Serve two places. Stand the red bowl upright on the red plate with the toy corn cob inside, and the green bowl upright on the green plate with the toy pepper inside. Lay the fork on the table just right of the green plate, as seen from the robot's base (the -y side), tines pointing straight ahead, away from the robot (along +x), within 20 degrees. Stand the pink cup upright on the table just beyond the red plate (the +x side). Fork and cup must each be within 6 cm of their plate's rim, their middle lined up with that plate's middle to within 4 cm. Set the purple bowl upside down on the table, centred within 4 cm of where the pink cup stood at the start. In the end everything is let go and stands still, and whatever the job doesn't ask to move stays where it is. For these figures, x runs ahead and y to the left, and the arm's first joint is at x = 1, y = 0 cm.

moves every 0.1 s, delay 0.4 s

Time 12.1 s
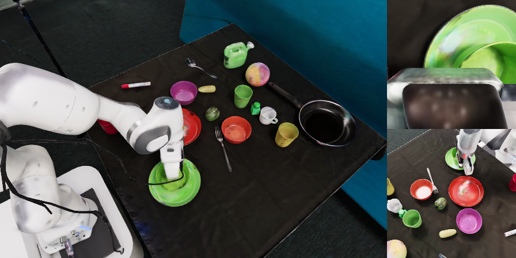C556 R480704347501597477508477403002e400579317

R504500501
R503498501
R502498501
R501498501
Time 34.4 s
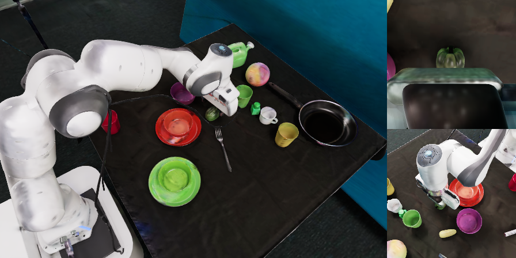C556 R519696405499600499569500428079e431597341

R498507499502500498495
R498500499502500498460
R498497499502500498460
R498497499502500498460
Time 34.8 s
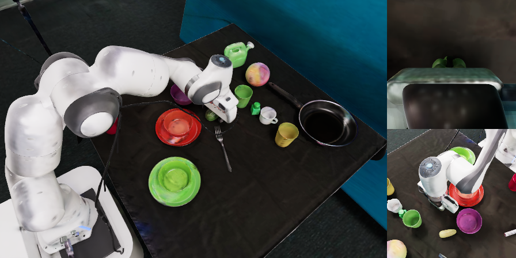C556 R519707405498600498569500428078e435601344

R498497498502500498460
R498497498502500498460
R497498498501500498460
R496488497
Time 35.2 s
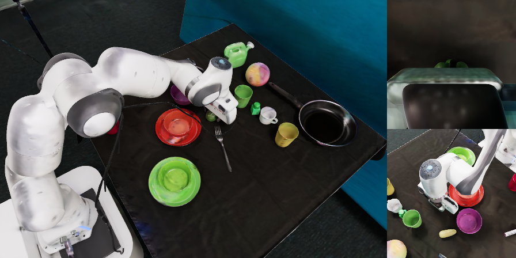C556 R520708405498600498569500428049e436601344

R496477497
R496463497
R495453496
R494452495
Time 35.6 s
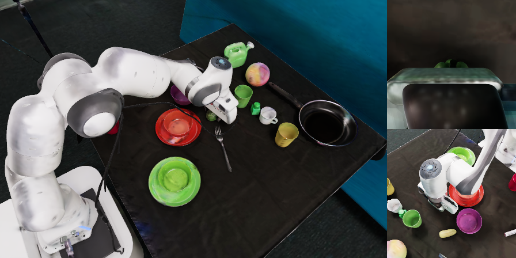C556 R520708405499600499569500428049e435601344

R494456496
R494471496
R495485496
R495495497
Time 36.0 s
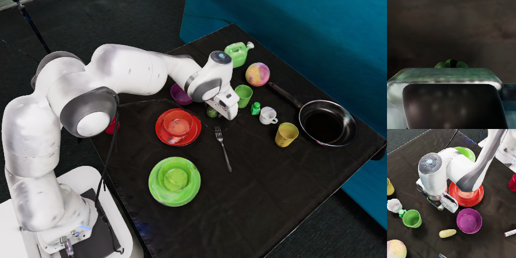C556 R521700406500600500569500428049e433599343

R496499497
R496499497
R496499497
R496499497
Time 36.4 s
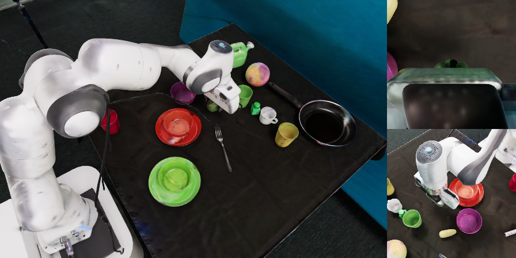C556 R520691405501600500569499428049e430595341

R496499497
R496499497
R497498498
R497498498
R497498498
R497498498
R497498498
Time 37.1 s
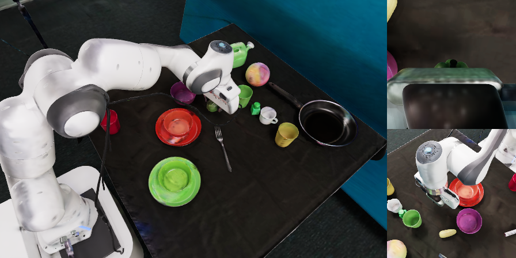C556 R520692405500600500569499428049e430595340

R497498498
R497498498
R497498498
R498498498
R498499499
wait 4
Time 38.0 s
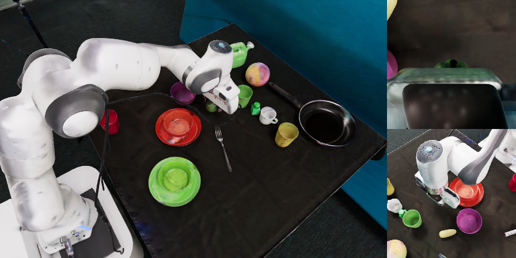C556 R519691405500600499569499428049e430595340

hold
R498487496
R496474491
R490469479
R484468468
R480473460
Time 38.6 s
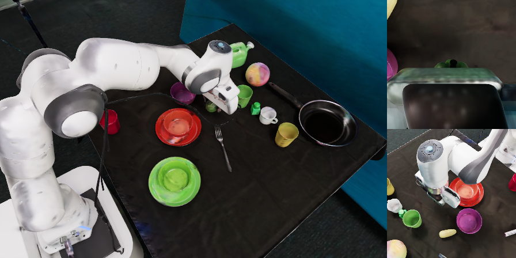C556 R519691405500600499569499428049e429594339

R476481455
R475488453
R474493453
R475496454502498501490
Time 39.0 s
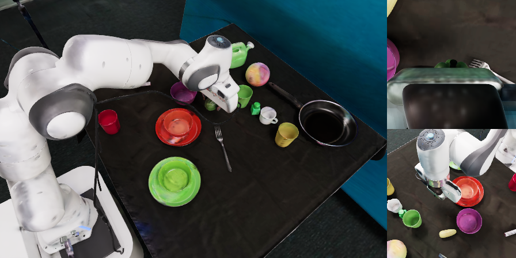C556 R516682398501600499568499426049e423590335

R476497455503498500490
R477497456503498499490
R484497470504497499490
R484496470504497499490
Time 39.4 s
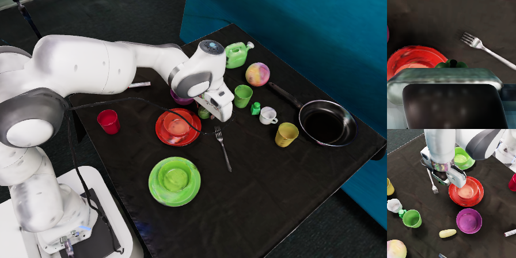C556 R510679386499600497567498426049e416585329

R484496469504497498490
R482496463504498498490
R480495459504498498490
R479494456503498498490
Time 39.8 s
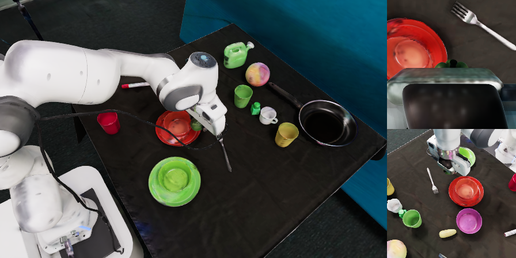C556 R502678373498600497567499426049e406581322

R478493456503497498490
R478495457503497498490
R479497457503497497490
R480499456502497497490
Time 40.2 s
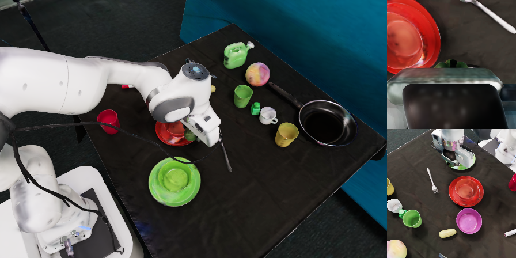C556 R497678363498600497567499426049e400579317

R481507458502497497490
R483514460501497496490
R485520463501497496490
R490529471501497496490
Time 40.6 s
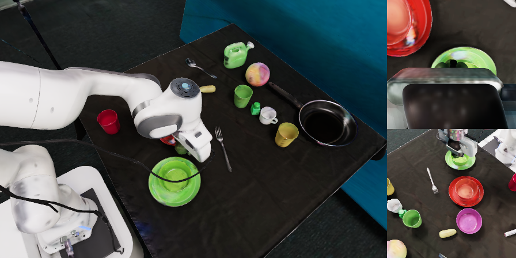C556 R490678350497600499567501426049e391578311

R494534479501497497490
R499532486501497497490
R503530492500497497490
R508528495500497498490
